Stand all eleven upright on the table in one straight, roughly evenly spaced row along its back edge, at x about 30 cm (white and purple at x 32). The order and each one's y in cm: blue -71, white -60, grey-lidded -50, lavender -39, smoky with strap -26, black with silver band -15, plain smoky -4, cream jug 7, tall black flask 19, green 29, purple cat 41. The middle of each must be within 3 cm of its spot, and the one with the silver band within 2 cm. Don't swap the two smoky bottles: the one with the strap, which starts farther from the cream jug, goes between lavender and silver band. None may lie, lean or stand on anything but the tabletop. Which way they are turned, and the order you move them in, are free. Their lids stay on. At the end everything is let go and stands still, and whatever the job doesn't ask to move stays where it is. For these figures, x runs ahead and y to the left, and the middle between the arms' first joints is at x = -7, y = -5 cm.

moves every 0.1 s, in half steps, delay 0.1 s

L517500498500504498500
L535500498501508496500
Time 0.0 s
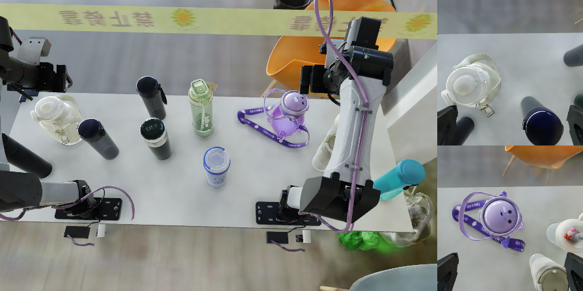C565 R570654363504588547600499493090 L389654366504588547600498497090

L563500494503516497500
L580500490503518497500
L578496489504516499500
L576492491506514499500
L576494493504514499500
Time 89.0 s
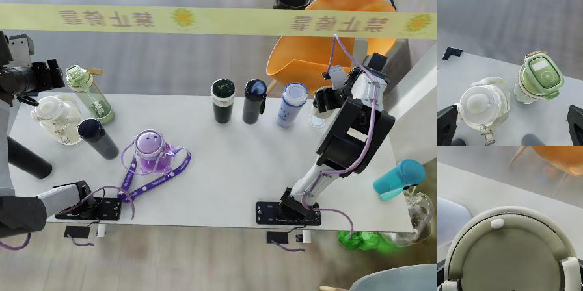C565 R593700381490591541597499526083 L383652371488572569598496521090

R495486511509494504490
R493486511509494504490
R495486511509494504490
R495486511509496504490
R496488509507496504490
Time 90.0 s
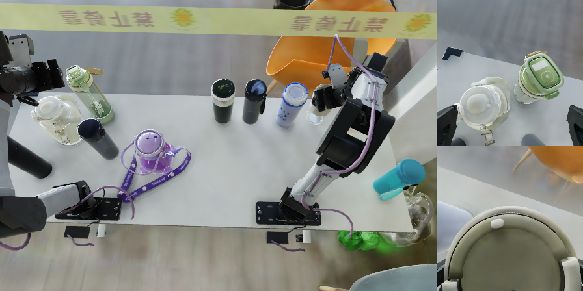C565 R592700383486589544596501529083 L383652371488572569598496521090

R504494501
R502494500
R502494502
R502494500
R502494500
R502494500
R502494502
R502494500
R502494500
R502496500
R502496500
R502496500
R502496500
R502498500
R502502500
R502502500502500498514
R502502502502500498507
R500502500500500500506
R497510493
R494522488491500504500
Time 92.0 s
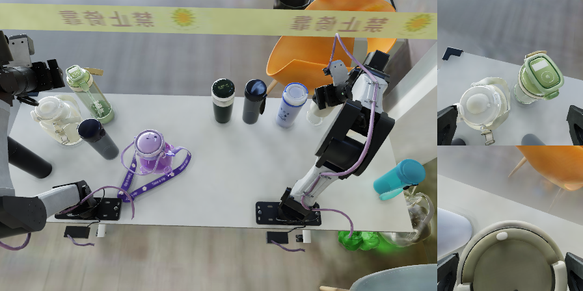C565 R593696385488587548596497529088 L383652371488572569598496521090

R493530484488500506500
R497512477488500506500
R499494469488500506500
R507460452493506505500
R513426443500512502500
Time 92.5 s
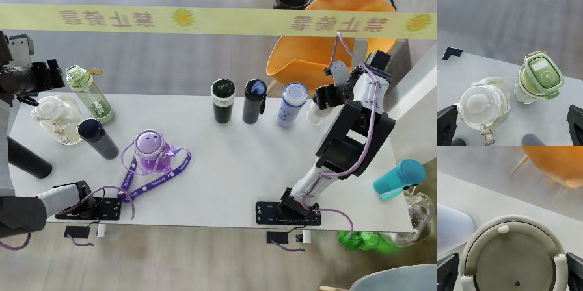C565 R593696382487588546596500528088 L383652371488572569598496521090

R515412417504524501500
R516412397507534504500
R511448390505536507500
R503490390501536513500
R499518397499532514500
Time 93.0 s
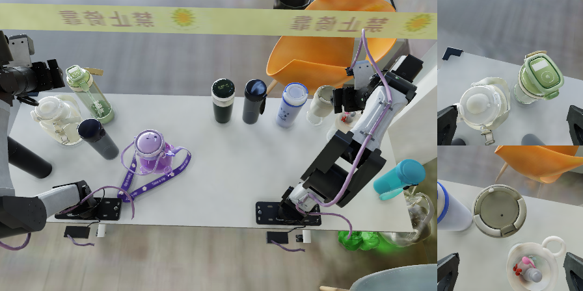C565 R599677367500583555599494510088 L383652371488572569598496521090

R496524429497522514500
R499524434500522510500
R502528431502524509500
R503534415505528507500
R504524437505522505500
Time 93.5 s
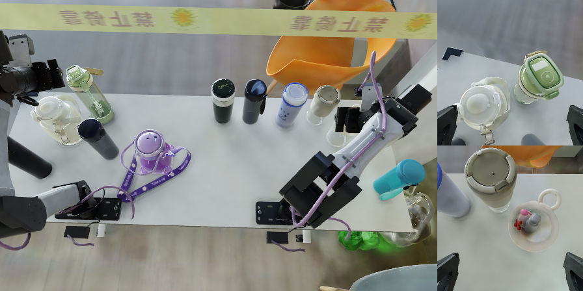C565 R600680348508582557599498489088 L383652371488572569598496521090

R506538454505520503500
R509554463505518505500
R509566461505520505500
R513546472503516503500
R513532499504510499500
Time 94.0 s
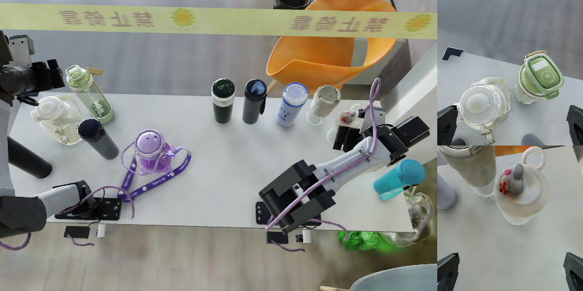C565 R601688338515581557597500475088 L383652371488572569598496521090

R512526517504508499500
R512532521504508501500
R510532521502508502500
R511530517500508502500
R510528510497508503500
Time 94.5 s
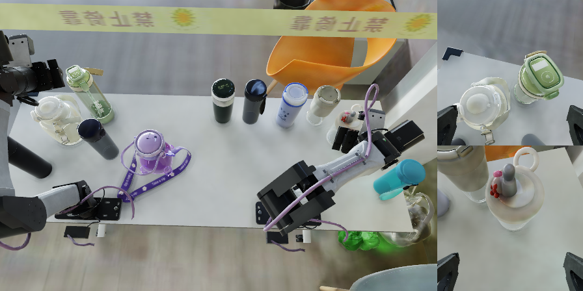C565 R603690341518578560596499473088 L383652371488572569598496521090

R508530508495506503500
R508532508493506503500
R506534510493504503500
R505532505493504503500
R504528501493506503500
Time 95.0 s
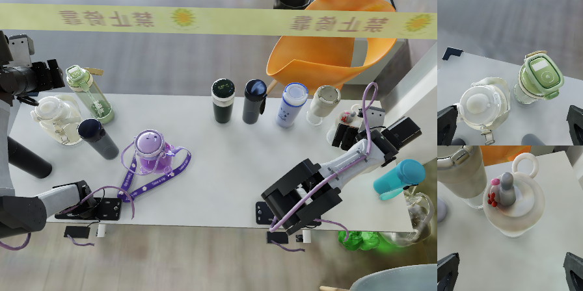C565 R604691344518577561596500472088 L383652371488572569598496521090

R502526498493506503500
R501526496493504503500
R501526494493504505500
R499524494493504505500
R499520496493504503500
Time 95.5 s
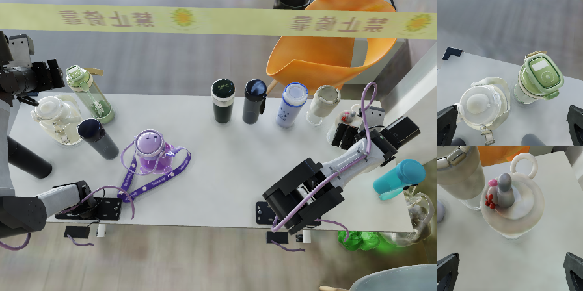C565 R605692344519577561596500471088 L383652371488572569598496521090

R499512496
R500506498
hold
hold
hold
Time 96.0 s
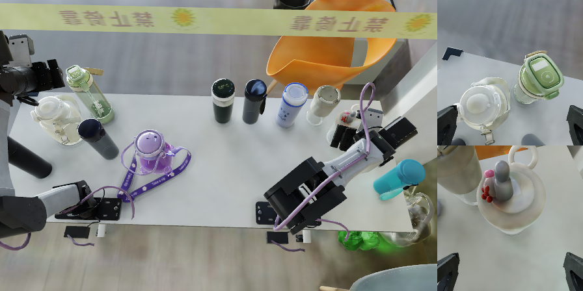C565 R604694344519579558595499469088 L383652371488572569598496521090

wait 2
R505510522
R512520544
R520534564
R527538570
R531532569503504497500
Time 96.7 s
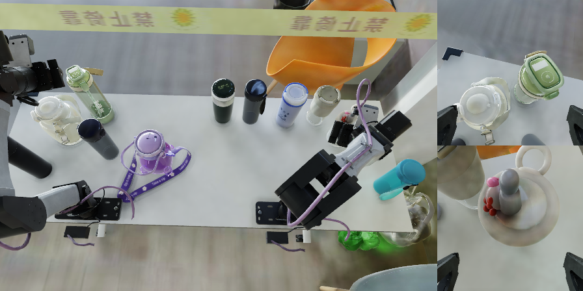C565 R605699350516580557596501471088 L383652371488572569598496521090

R534526565506504493500
R534516557506506493500
R529508554508504494500
R523498544508502494500
R520492537508500494500
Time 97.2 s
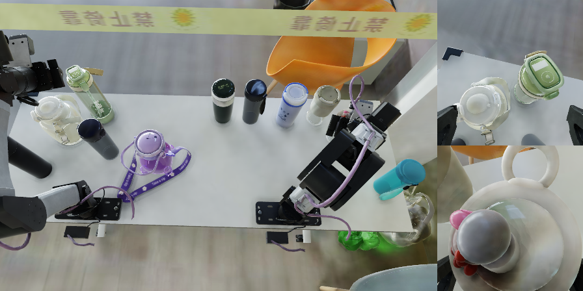C565 R608708359517581556595501470089 L383652371488572569598496521090

R518484531508500494500
R517482526505500495500
R514480522505500495500
R514478520505498495500
R512478517505498495500
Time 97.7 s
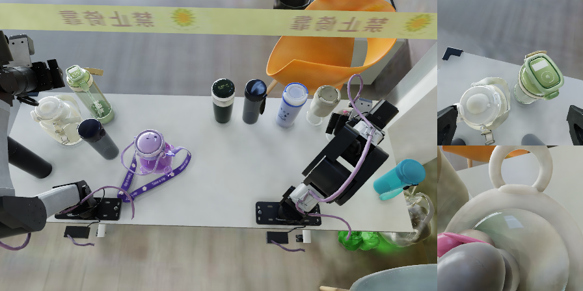C565 R609709362518581556595501469089 L383652371488572569598496521090

R512478517505498495500
R509482514505498495460
R505492507502498498460
R503496503502500498460
R503494503502500498460
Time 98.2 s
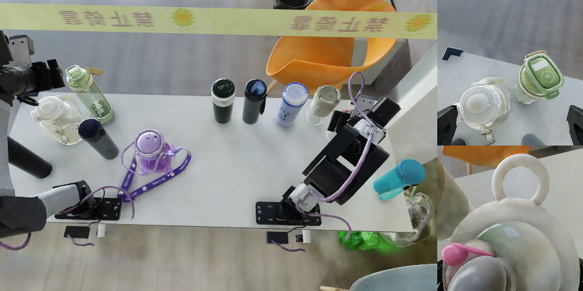C565 R610708363519580557595500469086 L383652371488572569598496521090

R503496503502500498460
R500478498
R499460496
R504424499502486498490
R509390504505474497490
R520384519507460495490
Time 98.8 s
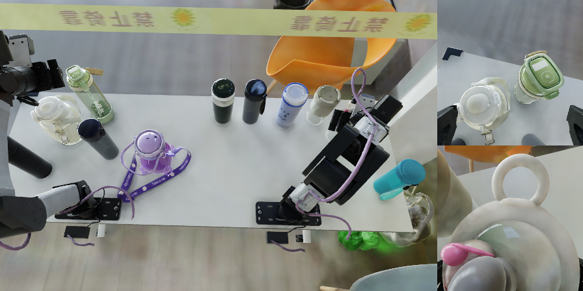C565 R610704363516582555596501471086 L383652371488572569598496521090

R523402524509452496490
R517446533503444503490
R509484539498440508490
R500504555498440508490
R493504568503440507490
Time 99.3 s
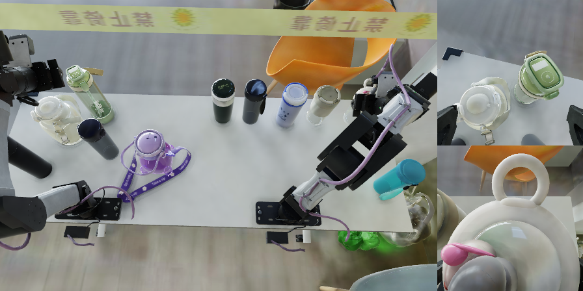C565 R620690372503580560600498497086 L383652371488572569598496521090

R484498552505454505490
R475508548507454506490
R466520541506454508490
R470518534506462508490
R473526520506470508490
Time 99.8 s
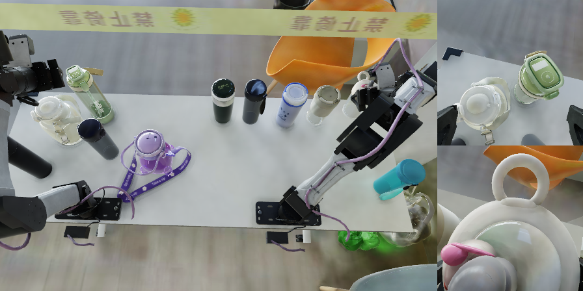C565 R623695383488581557597498523086 L383652371488572569598496521090

R472524508506476508490
R476520507507480506490
R478516507506484508490
R478514505506488508490
R478512505508492508490
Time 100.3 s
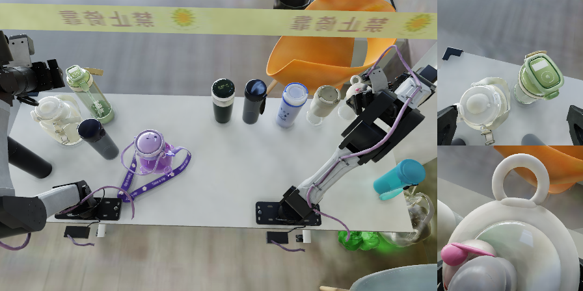C565 R622702385482582555594499533086 L383652371488572569598496521090

R478512505508492508490
R475516502506494510490
R473516500506494512490
R474518498504494511490
R474520498504494511490
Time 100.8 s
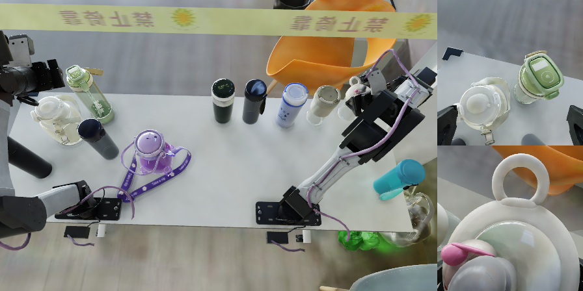C565 R623704385483581556594496534086 L383652371488572569598496521090

R474516498504494511490
R472510498504494511490
R474506498504494511490
R474502498504494511490
R472504498504494511490
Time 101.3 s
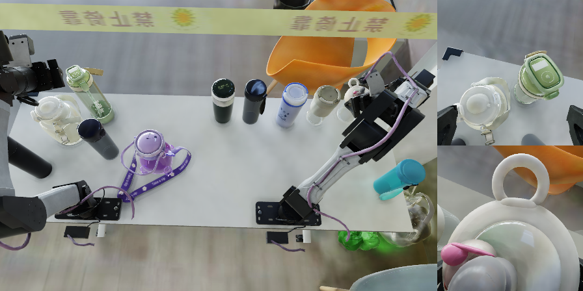C565 R623706385483581556594496534086 L383652371488572569598496521090

R472502498503494513490
R476502499504494511490
R482498500502496509490
R488500499501498506490
R493502496
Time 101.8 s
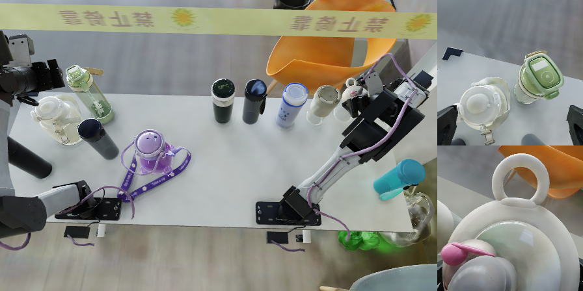C565 R620706386478579557593499536086 L383652371488572569598496521090

R495502497
hold
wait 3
R502502500
R502506500
R502506500500500498514
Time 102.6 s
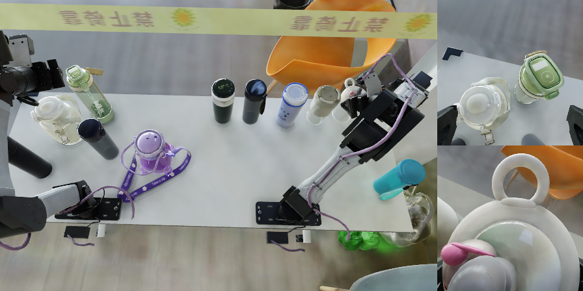C565 R619707385477579557593501537086 L383652371488572569598496521090

R502504498
R504502501
R506504499
R507506497
R507506497
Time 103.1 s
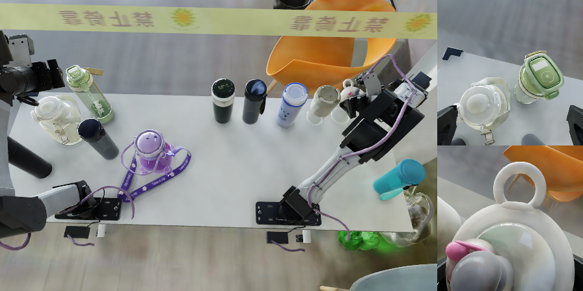C565 R619706386475578558593502537088 L383652371488572569598496521090

R515494481
R520480466
R532458433
R544434406
R542418397498518498500
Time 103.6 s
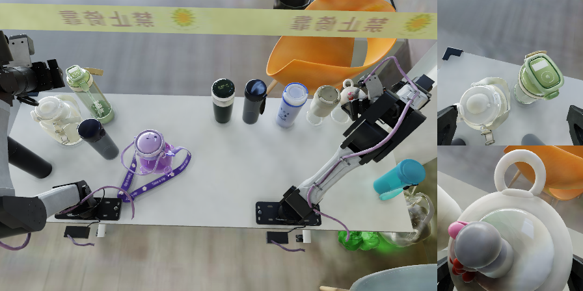C565 R622705380476579557593502537089 L383652371488572569598496521090

R529412402501528496500
R503422408498536500500
R490440411497540505500
R490462426494538509500
R495468423492540508500
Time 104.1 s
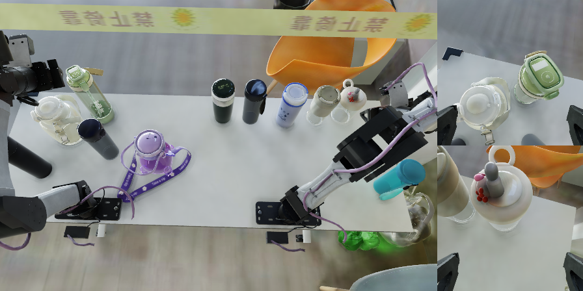C565 R626690364489577563598497521089 L383652371488572569598496521090

R495468417492540506500
R494468412493542505500
R494464408493542505500
R495466406491542504500
R495472406490542506500
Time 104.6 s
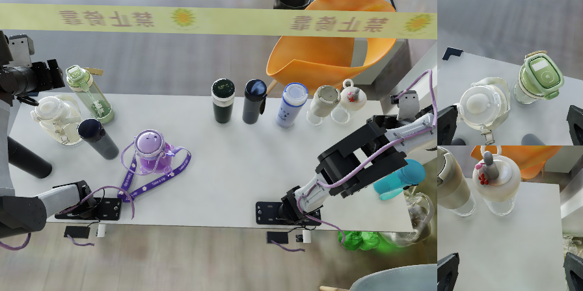C565 R625682350503576565600497499089 L383652371488572569598496521090

R493478404490542508500
R494482402492542508500
R494484400492542508500
R495486398494542509500
R495488398494542509500
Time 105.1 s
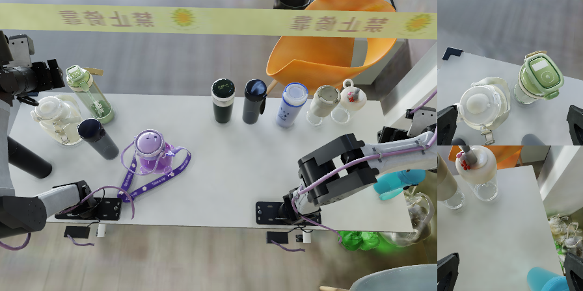C565 R625675333519576562597497475089 L383652371488572569598496521090

R495490405494540509500
R497498407494542509500
R501502406496546509500
R501508422496538509500
R509520434494542509500
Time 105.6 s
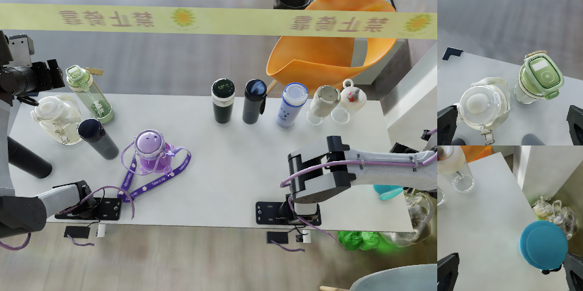C565 R627672315533576556587498451089 L383652371488572569598496521090

R514532448494542509500
R517530455494540507500
R524526467495534503500
R527524480494528501500
R524524487494524501500
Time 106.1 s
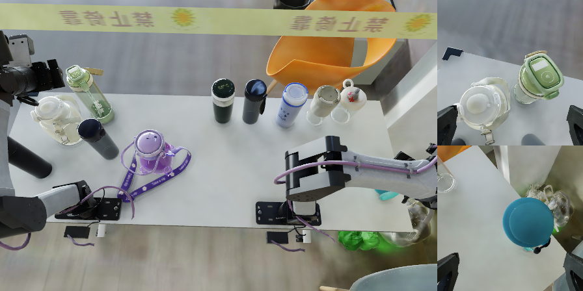C565 R629677309539578549577502436089 L383652371488572569598496521090

R521522488494522499500
R518518492494518499500
R514512491494516499500
R514508491494514499500
R514510493494512499500
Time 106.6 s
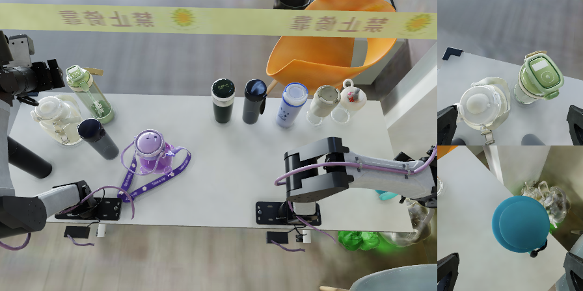C565 R631681309543578546572502430089 L383652371488572569598496521090

R513516495494510499500
R510516494494508501500
R508512492494508501500
R507508489496508501500
R507508489496508501500
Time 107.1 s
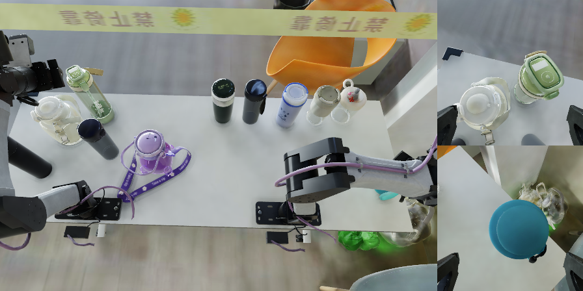C565 R632682310544578545571501430089 L383652371488572569598496521090

R505510489495508503500
R503510488495508503500
R502510490495506503500
R502508492497504503500
R501504494
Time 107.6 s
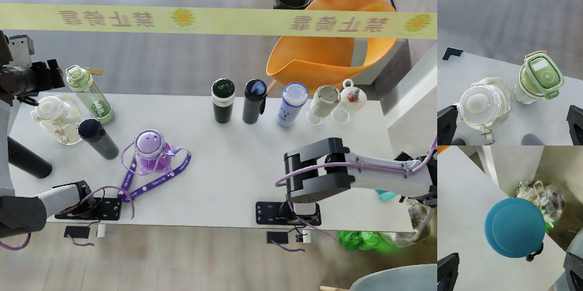C565 R633683309545579543569500428089 L383652371488572569598496521090

hold
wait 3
R511514507
R519532515
R531550526
R536560533
